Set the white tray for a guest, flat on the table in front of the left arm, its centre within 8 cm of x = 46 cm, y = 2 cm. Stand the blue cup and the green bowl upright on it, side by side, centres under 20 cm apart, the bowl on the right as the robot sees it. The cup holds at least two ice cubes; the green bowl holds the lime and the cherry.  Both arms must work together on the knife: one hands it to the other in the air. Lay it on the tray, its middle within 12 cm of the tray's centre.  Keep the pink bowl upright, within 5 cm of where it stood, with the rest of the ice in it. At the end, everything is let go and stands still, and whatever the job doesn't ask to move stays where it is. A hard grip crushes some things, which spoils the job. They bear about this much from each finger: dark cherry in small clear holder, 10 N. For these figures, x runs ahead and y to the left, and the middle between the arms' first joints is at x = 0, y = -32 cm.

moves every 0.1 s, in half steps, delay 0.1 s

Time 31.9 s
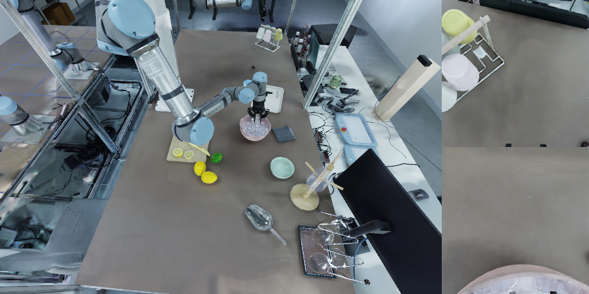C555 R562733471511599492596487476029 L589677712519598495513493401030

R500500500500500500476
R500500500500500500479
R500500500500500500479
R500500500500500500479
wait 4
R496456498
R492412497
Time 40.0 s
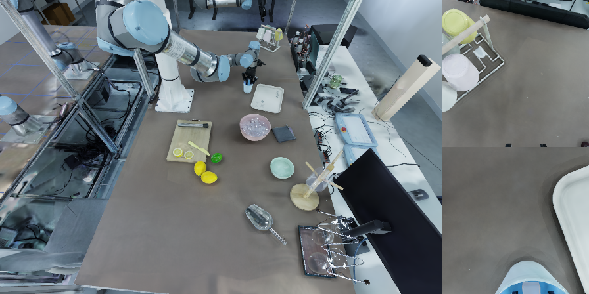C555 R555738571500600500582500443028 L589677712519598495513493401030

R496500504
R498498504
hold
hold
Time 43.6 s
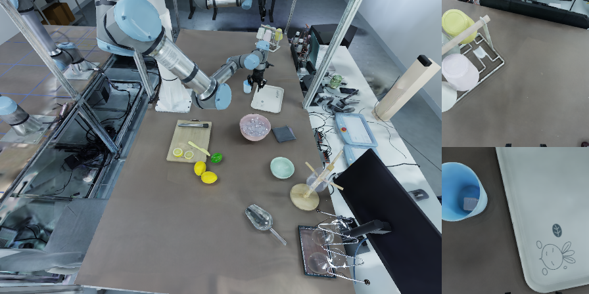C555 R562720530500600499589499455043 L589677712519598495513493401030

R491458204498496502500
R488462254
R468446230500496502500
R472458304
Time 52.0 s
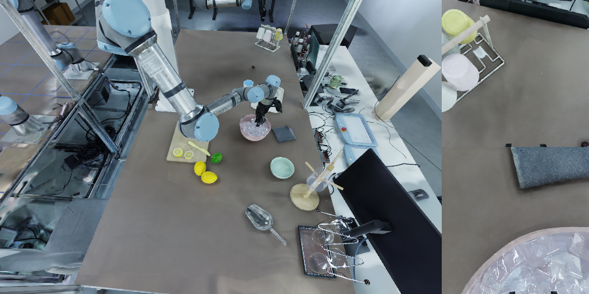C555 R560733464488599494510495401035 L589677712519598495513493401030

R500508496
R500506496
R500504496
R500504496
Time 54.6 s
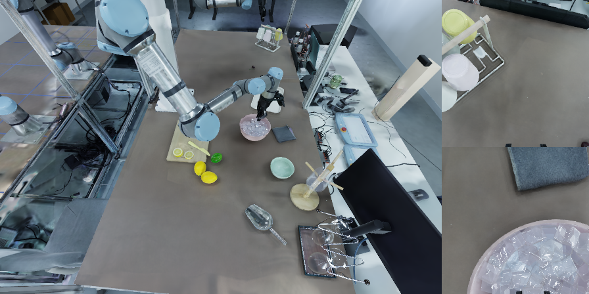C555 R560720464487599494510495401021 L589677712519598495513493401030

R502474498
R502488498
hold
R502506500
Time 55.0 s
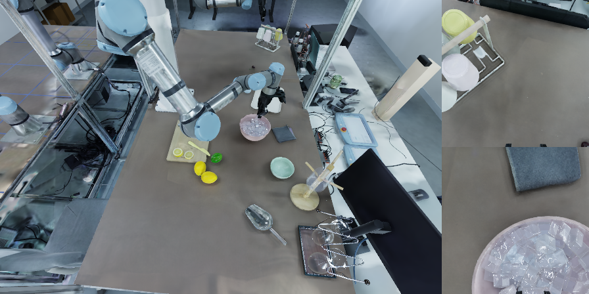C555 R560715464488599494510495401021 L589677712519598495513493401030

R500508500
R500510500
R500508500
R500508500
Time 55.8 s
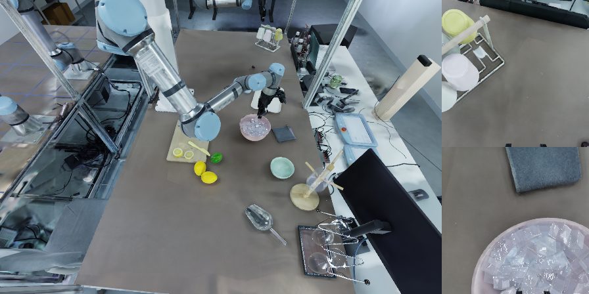C555 R560715464488599494510495401021 L589677712519598495513493401030

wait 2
R503504520
R518518581500500498490
R531536674500498494490
R535552782499498490490
R528544753499498490490
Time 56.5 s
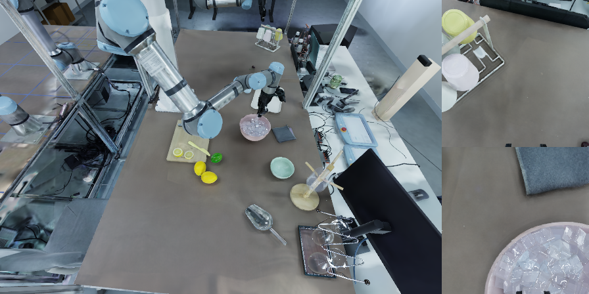C555 R562718472488599493510495401021 L589677712519598495513493401030

R512546824501498488490
R502532749503498492490
R481528816505500490490
R480516746505500492490
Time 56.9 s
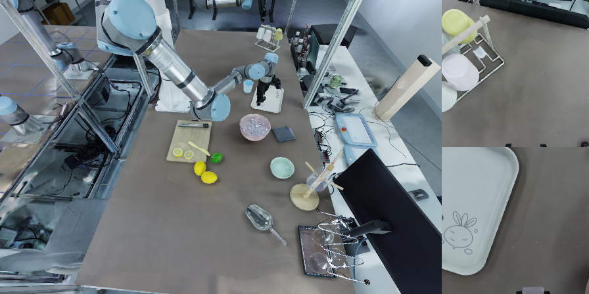C555 R564724506492599493511494401021 L589677712519598495513493401030

R454510804507500489490
R459504734505500492490
R438496771509502491490
R449492704508502493490
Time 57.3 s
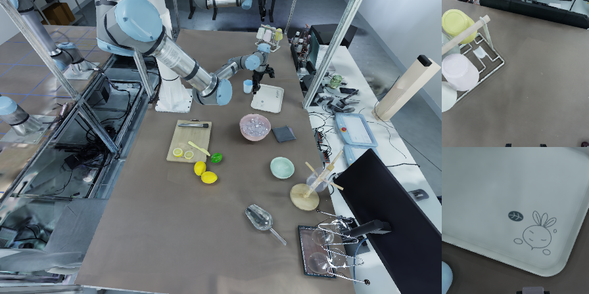C555 R560726538496600495511496401021 L589677712519598495513493401030

R439486715510502493490
R443484681508502493490
R458486635506502496490
R470488590
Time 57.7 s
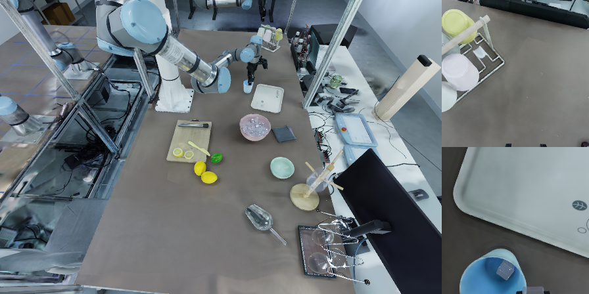C555 R554725563499600498510499400021 L589677712519598495513493401030

R484492551
R492494527
R497494514
R499494508
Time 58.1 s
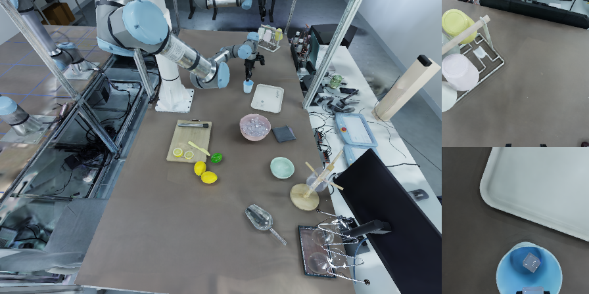C555 R551724571500600499509499400021 L589677712519598495513493401030

R500496506
R500496504
hold
hold
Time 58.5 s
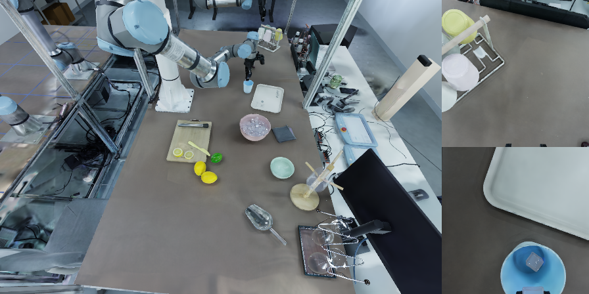C555 R551724572500600500509500400021 L589677712519598495513493401030

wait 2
R510508497
R518514497
R524522496
R526526498
R526530496
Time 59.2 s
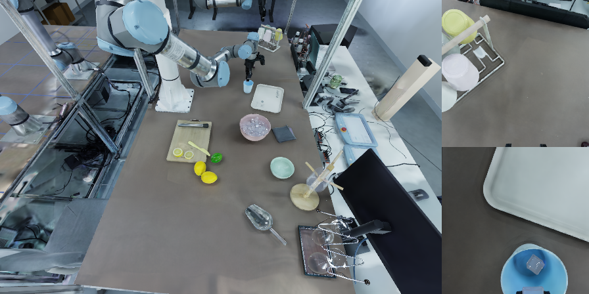C555 R552725572500600500509500400021 L589677712519598495513493401030

R522534496
R516538497
R512540497
R508540497
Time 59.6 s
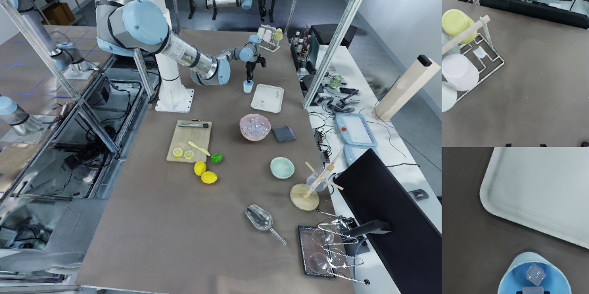C555 R554729572500600500509500400021 L589677712519598495513493401030

R506542500
R502542500
R500542500
R500536500
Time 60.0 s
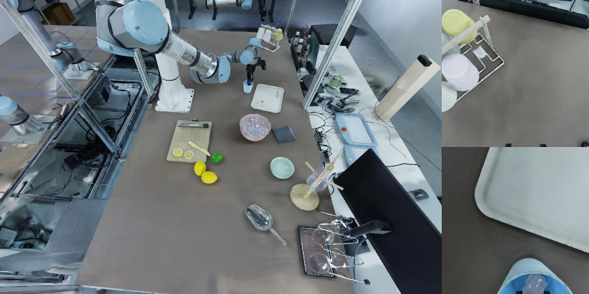C555 R555734571500600500509500400021 L589677712519598495513493401030

R500528500
R500518500500500500514
R500512500500500500507
R500506502500500500507
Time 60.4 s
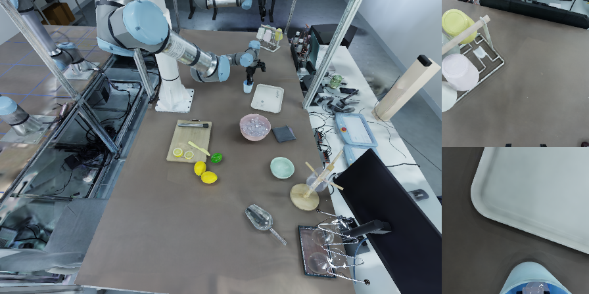C555 R555738571500600500509500400021 L589677712519598495513493401030

R498504502500500500507
R498502502500500500505
hold
hold
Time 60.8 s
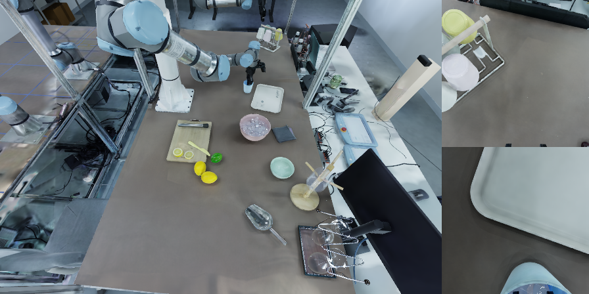C555 R555738571500600500509500400027 L589677712519598495513493401030

hold
hold
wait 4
R500456498
R500412496
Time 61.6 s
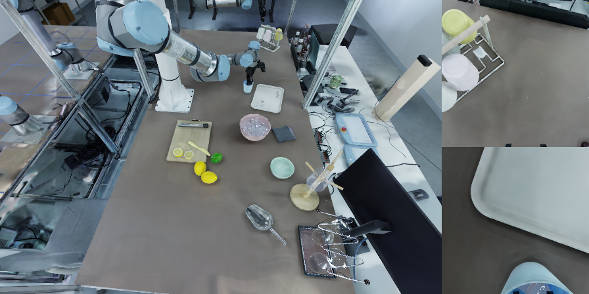C555 R555738572500600500509500400027 L589677712519598495513493401030

R489384465
R481372433500504500500
R469374402500508500509
R457380381500510500509
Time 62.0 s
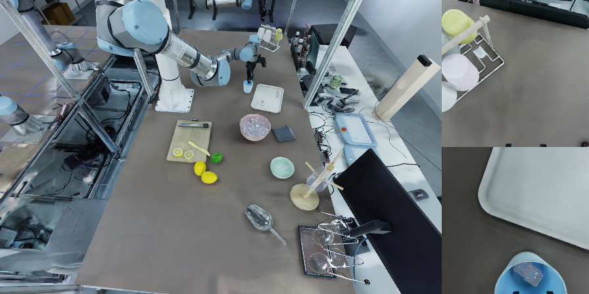C555 R554726570500600500509500400027 L589677712519598495513493401030

R452384367500510500519
R462414392500508500519
R460416389500508500513
R458416387500508500521
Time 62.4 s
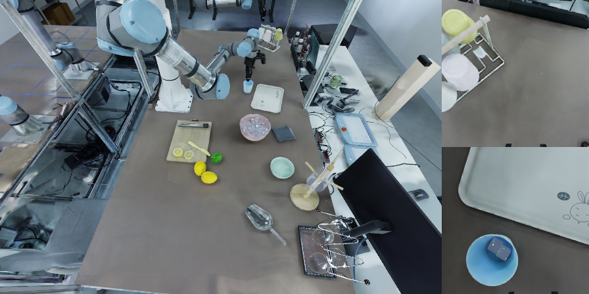C555 R549713556500600500506500400039 L589677712519598495513493401030

R455408375500510500514
R450402365500510500522
R450396361498510500522
R460420391498508500525
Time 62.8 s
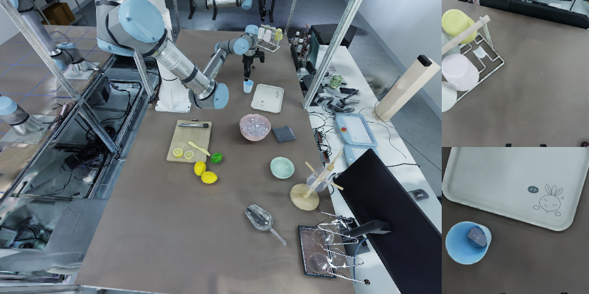C555 R543702543500600500502500400055 L589677712519598495513493401030

R460420391498508500522
R458418387500508500514
R467436410500508500511
R477454433
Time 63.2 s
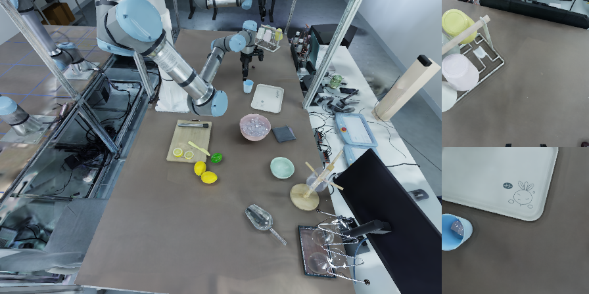C555 R538692529500600500499500400077 L589677712519598495513493401030

R487474459
R494488478
R499494488
R502498494
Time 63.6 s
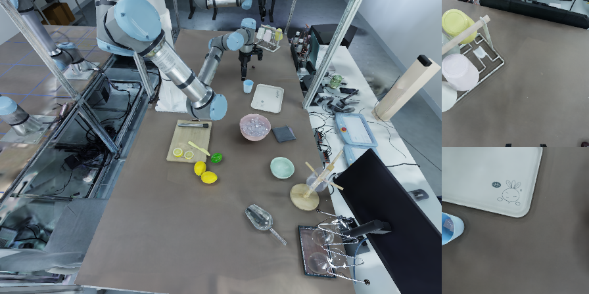C555 R536687523500600500497500400079 L589677712519598495513493401030

hold
hold
hold
R502502502
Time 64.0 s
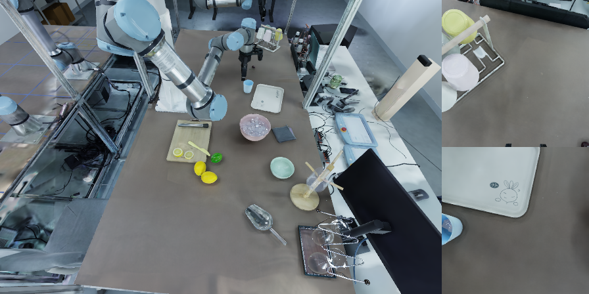C555 R536687522500600500496500400079 L589677712519598495513493401030

R502502502
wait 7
R500508494
R498528474
R498558442
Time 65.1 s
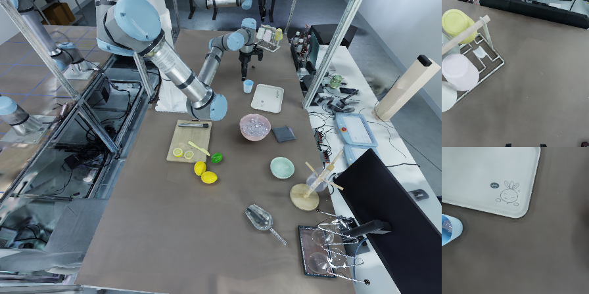C555 R536687523500600500496500400079 L589677712519598495513493401030

R495594400
R490626358500502500500
R479652315
R466668276500506500500
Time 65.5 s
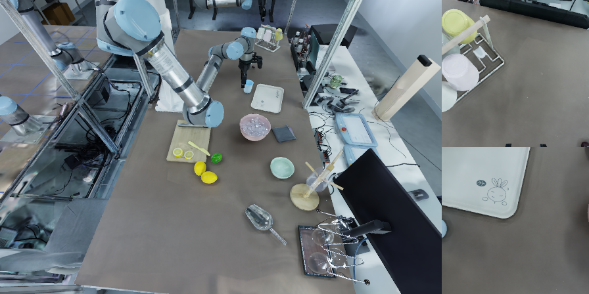C555 R535697513500600500496500400079 L589677712519598495513493401030

R469632316
R453632293
R435628270500506500500
R442598312
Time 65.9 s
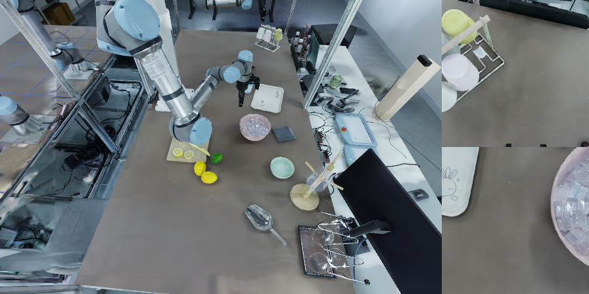C555 R532715489500600500495500400079 L589677712519598495513493401030

R424598283
R405590262500506500500
R420568307
R400562287
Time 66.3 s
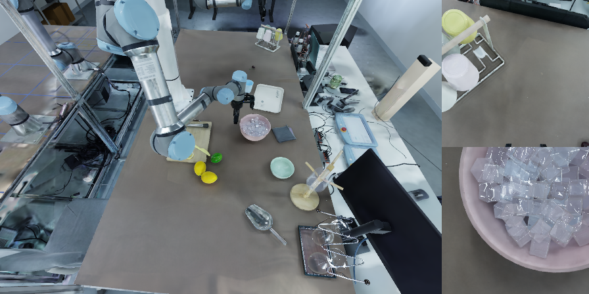C555 R523727463500600500493500400079 L589677712519598495513493401030

R386548278500504502500
R407534324
R392524315500504502500
R386510318
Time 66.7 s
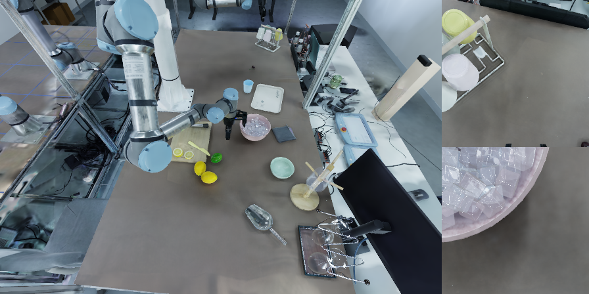C555 R511734439500600500491500400079 L589677712519598495513493401030

R379502318500504500500
R381492330
R395488357
R420486394
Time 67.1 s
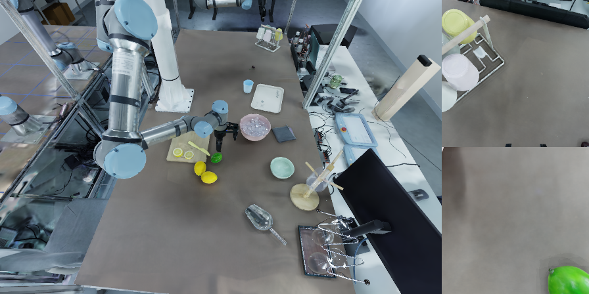C555 R498735418500600500490500401079 L589677712519598495513493401030

R447490432
R469492460
R482496479
R491498489
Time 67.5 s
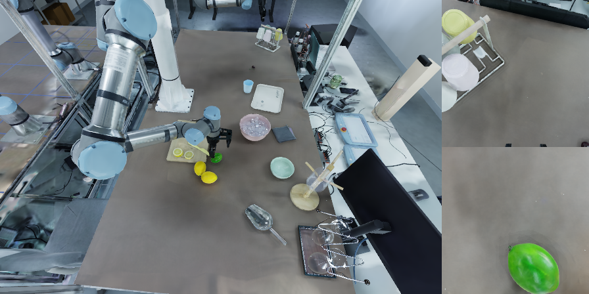C555 R490733408500600500490500401079 L589677712519598495513493401030

R496500494
R498500496
hold
hold
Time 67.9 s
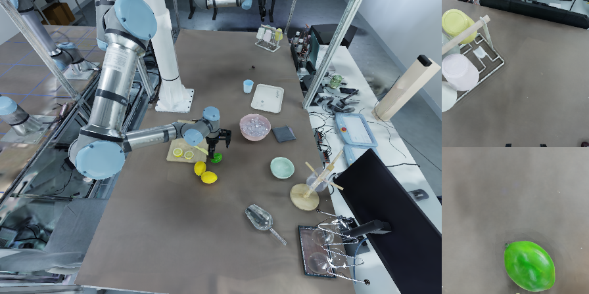C555 R490733407500600500489500401079 L589677712519598495513493401030

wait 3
R502502502500518500507
R504506506500532500507
R507508508500546500507
R509510509500556500507
R511512509500560500500
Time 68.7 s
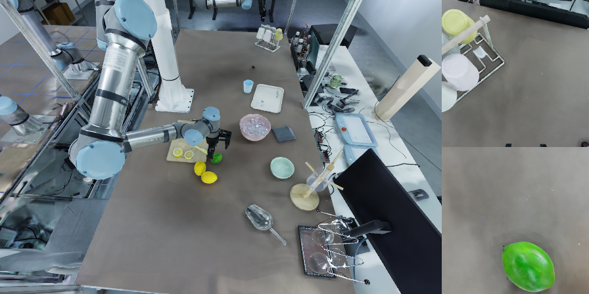C555 R490733407500600500479500402085 L589677712519598495513493401030

R511514511498562500500
R511514511498562500500
R511514511498562500500
R509514509500562500500
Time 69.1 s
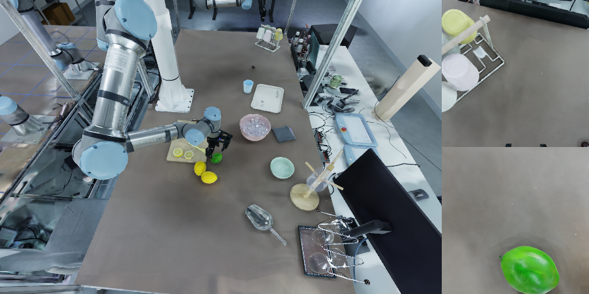C555 R491735408500600500454500411086 L589677712519598495513493401030

R509514507500562500500
R512518501500548500500
R516524497500532500500
R518532493500518500500
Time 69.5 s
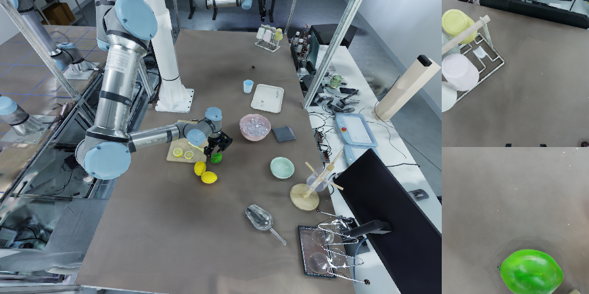C555 R492736409500600500434500425086 L589677712519598495513493401030

R517536491500508500500
R515540491
R515542489
R513542491
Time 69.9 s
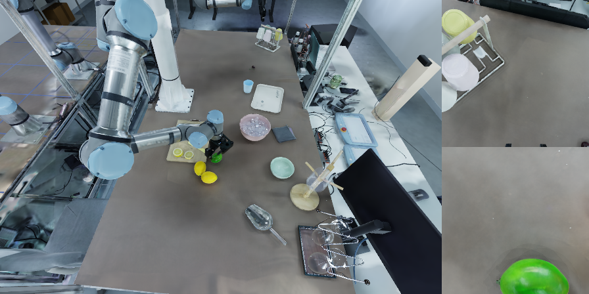C555 R494740408500600500430500428086 L589677712519598495513493401030

R511542491
R508536493
R506530496
R504520498
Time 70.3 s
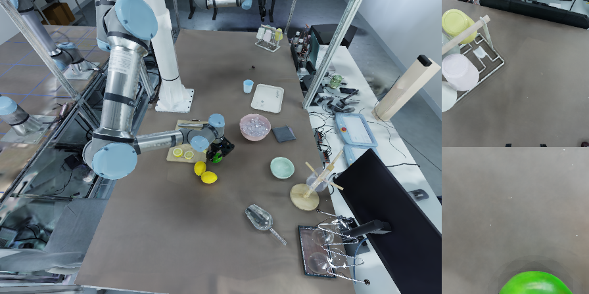C555 R496745407500600500430500429086 L589677712519598495513493401030

R502514500
R502508500500500500460
R500506502500500500460
R500504502500500500460
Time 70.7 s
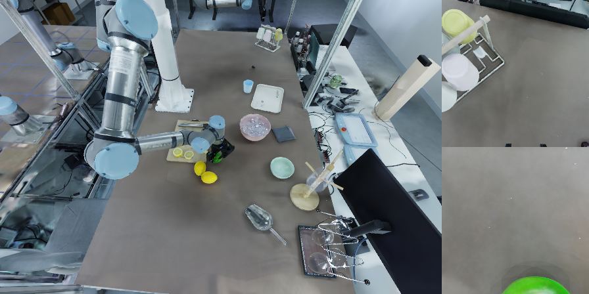C555 R496747406500600500430500429086 L589677712519598495513493401030

hold
R500502502500500500460
R500502502500500500460
R500500502500500500460
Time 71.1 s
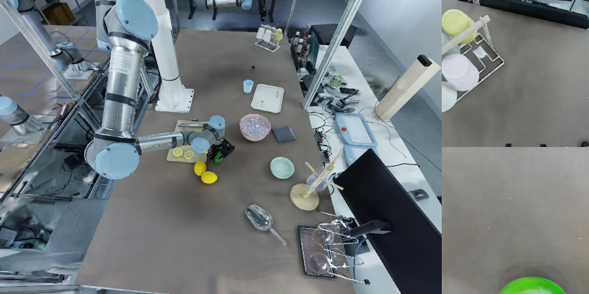C555 R496747406500600500430500429071 L589677712519598495513493401030

R500500502500500500460
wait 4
R506454494
R513408487
R531366480498502498490
R544342473494504496490
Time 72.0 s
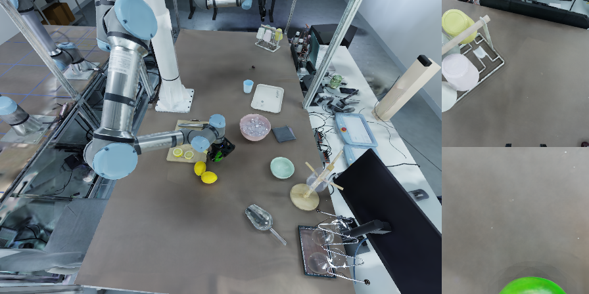C555 R497743406500600500430500429071 L589677712519598495513493401030

R576344472487508489490
R604354472481512483490
R591392479483512485490
R607400478479514482490
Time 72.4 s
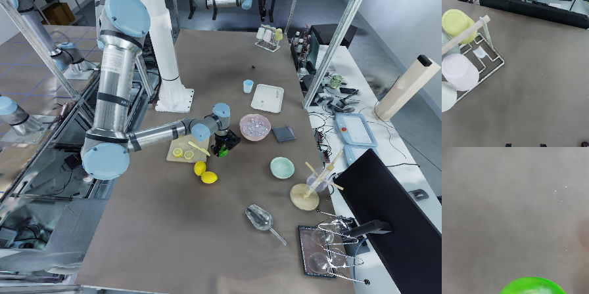C555 R505725403504600496428499431071 L589677712519598495513493401030

R617402477476516480490
R595424483481512483490
R569444487485510487490
R540466493491506493490
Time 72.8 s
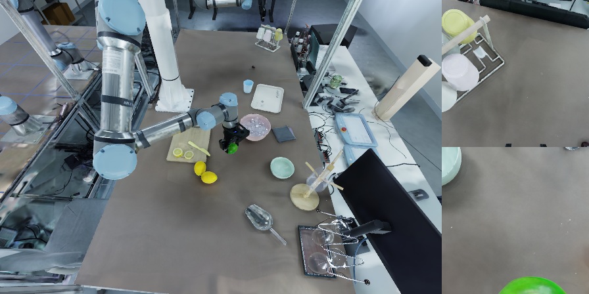C555 R518714401510599486424499435071 L589677712519598495513493401030

R520482495496502496490
R510490497
R504494498
R502496500
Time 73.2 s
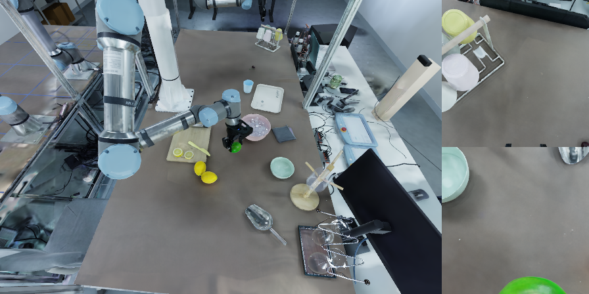C555 R521711400512598484423499437071 L589677712519598495513493401030

hold
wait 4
R508506497
R534518494498502498490
R573536487
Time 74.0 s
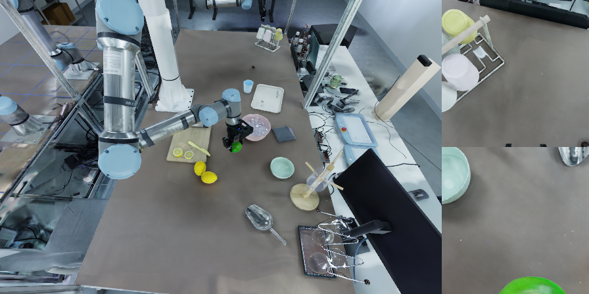C555 R522711400513598483423499436071 L589677712519598495513493401030

R619552479496504494490
R664566472493504492490
R700572467491506491490
R726570466489506491490
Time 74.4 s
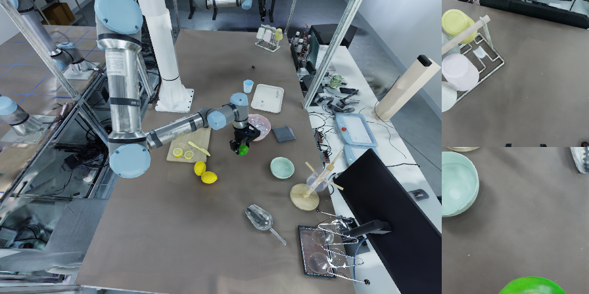C555 R534717398514597482422500437071 L589677712519598495513493401030

R740562464489508491490
R740548466487508491490
R730532469489508491490
R706518471489506493490
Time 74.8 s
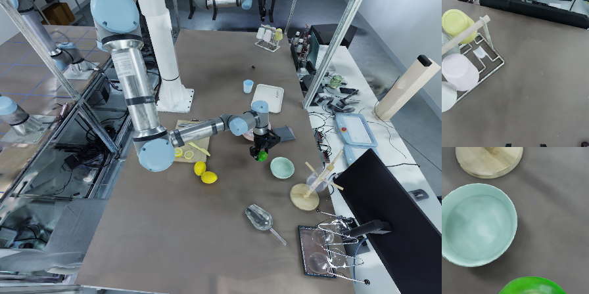C555 R561725394517596477420500440071 L589677712519598495513493401030

R673506475491506493490
R629500483494504494490
R583498488496502496490
R550498492
